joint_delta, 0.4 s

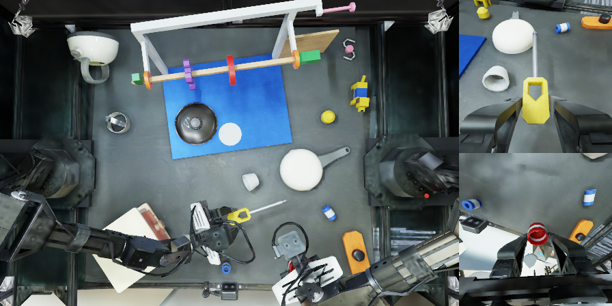R joints 37 8 16 -2 64 105, -235 -171 97, 2 3 -100, 42 -91 -1, 42. L joints -28 19 25 89 37 -120, -116 -20 66, 27 -77 -58, -95 -31 -2, 32. Camera 3 -10 870, 6 1 -100, 0 -100 -1

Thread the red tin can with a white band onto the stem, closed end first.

R509452357443661332488 L443443598691662349488
